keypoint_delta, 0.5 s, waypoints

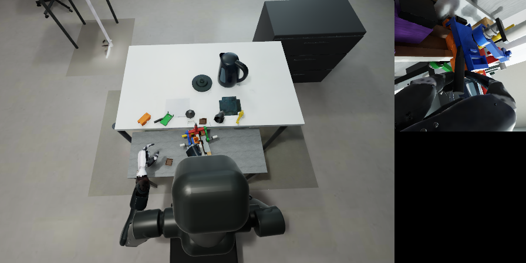R -26 1056 362, 26 52 81, -85 -26 45, 12, tips -2 103 165, -2 140 179, -10 98 117, -31 99 119, -48 100 120. L -259 999 327, 70 31 65, -49 -45 74, 43, tips -7 105 159, -6 172 168, 8 110 110, 33 113 109, 41 114 111. Camera 1092, -1 92 40, 100 2 0

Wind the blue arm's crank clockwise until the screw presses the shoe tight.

R500500500490497505510503494t500499500i500500500 L571516531504541483481541482
